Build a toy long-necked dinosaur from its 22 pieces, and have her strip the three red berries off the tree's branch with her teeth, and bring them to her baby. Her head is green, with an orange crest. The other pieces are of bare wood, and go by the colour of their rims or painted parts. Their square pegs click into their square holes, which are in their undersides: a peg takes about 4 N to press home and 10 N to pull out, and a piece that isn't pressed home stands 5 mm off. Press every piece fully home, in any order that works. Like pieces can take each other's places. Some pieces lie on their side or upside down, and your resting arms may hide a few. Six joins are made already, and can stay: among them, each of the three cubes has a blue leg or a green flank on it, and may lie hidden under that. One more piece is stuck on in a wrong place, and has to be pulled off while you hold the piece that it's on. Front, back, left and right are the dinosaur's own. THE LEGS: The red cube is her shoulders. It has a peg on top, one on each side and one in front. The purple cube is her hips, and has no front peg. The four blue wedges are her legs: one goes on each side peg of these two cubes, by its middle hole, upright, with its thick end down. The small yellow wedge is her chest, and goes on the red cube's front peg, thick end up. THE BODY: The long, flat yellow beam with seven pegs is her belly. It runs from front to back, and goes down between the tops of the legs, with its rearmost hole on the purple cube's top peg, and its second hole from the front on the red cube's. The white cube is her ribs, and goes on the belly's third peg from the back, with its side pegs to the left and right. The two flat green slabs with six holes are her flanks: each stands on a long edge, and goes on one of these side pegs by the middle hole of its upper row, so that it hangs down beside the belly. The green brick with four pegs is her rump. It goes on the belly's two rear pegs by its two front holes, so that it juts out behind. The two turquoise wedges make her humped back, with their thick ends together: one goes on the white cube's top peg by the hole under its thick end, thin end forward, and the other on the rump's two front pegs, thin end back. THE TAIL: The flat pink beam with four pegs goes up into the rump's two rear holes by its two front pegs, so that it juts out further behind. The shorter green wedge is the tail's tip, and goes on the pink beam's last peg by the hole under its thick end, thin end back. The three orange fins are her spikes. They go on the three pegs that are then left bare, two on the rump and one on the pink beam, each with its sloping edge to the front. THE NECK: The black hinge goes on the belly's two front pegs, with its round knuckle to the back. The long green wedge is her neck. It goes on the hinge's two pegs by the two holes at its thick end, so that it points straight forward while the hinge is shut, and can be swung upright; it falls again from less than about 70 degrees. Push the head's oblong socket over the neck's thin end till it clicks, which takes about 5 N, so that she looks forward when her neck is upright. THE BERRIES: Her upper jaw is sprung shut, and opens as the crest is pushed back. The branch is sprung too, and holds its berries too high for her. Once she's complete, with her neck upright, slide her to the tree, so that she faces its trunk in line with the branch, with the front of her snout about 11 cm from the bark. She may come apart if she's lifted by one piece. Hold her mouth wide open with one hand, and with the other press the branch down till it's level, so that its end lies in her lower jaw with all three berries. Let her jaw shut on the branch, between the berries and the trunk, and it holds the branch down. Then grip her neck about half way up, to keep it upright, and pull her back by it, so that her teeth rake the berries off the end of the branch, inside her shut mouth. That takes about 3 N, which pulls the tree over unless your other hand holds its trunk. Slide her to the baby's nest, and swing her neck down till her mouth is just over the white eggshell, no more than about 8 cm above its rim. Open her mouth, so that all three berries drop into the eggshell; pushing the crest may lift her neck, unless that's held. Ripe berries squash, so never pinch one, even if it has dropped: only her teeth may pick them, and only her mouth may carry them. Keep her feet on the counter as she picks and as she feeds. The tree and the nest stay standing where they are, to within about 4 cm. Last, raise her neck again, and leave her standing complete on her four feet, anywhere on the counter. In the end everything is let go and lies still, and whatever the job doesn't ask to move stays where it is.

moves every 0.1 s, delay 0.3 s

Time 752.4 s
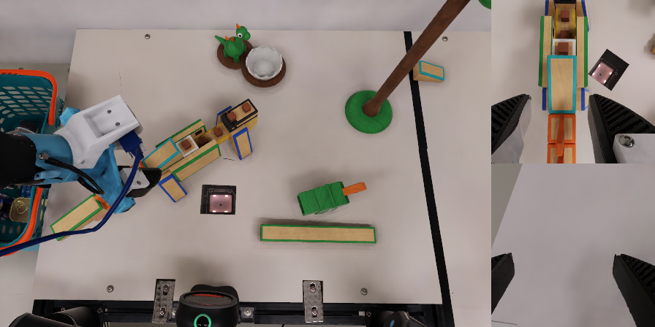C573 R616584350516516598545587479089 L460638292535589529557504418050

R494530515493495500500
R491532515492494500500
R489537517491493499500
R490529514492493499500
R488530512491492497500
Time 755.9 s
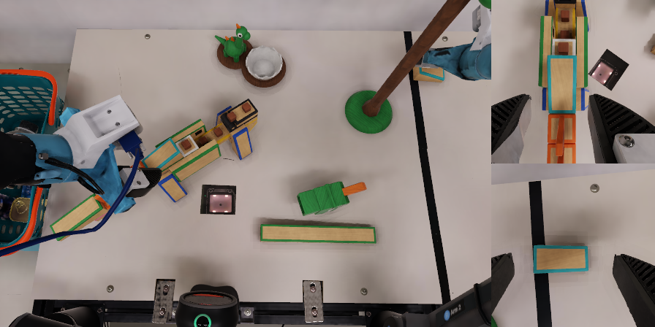C573 R602658353502586551600502492089 L460638292535589529557504418050

R498503500
R498502501
R498502501
R498502501
R498502501
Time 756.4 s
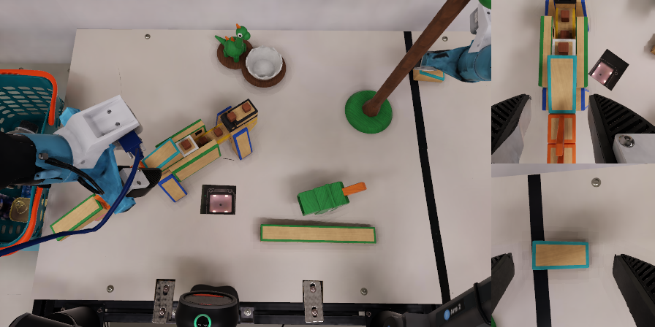C573 R601660352502587550600502493089 L460638292535589529557504418050

R498501501
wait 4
R500508505
R500514508
R500517509
R501514510
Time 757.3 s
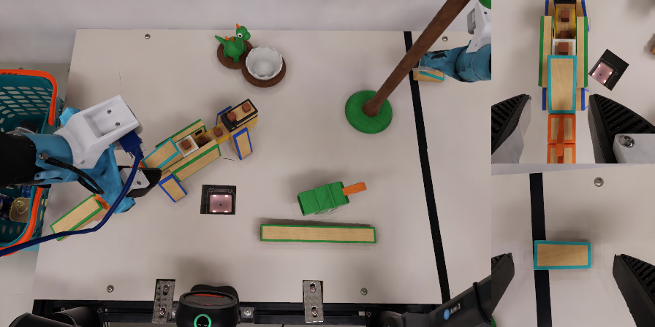C573 R601661353502587549600502494089 L460638292535589529557504418050

R501507509
R502504509
R502503509
R502504509
R502505509
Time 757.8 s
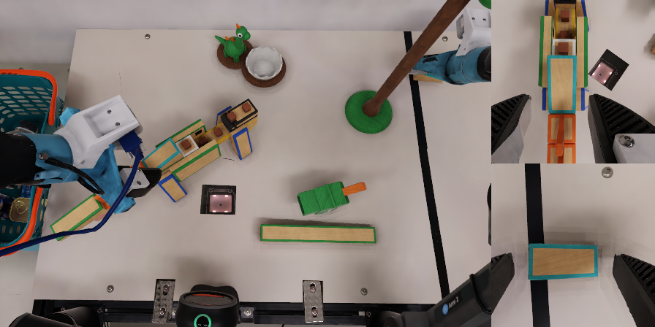C573 R600667354501588547600502494089 L460638292535589529557504418050

R502505509
R502504508
R502501506
R502499505
R501497504503500500460
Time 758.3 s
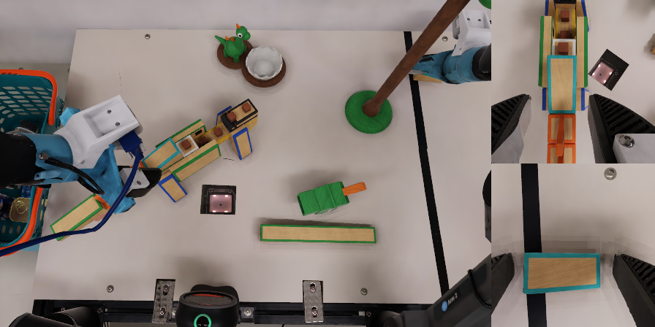C573 R600670356501588547600502494089 L460638292535589529557504418050

R501497504503500500460
R502497504502500500460
R502498503502501500460
R501498503502501500460
R501498502502501500460
